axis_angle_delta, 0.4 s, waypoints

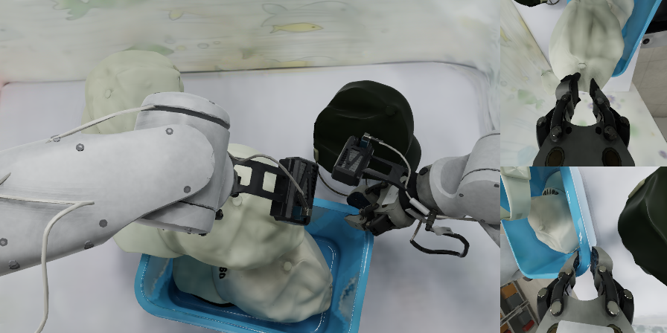R 378 -154 174, 0 59 -81, 80 -48 -35, 21. L 367 55 363, 13 -6 -99, -97 21 -14, 16. Camera 201 15 1034, 29 -1 -96, -5 -100 0

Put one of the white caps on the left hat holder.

right position: 0.0 0.0 0.0; rotation: -0.53 0.71 -0.46 0.1; gripper: 0.0
left position: 9.9 13.2 -0.5; rotation: -0.28 -0.61 0.74 27.1; gripper: 0.0
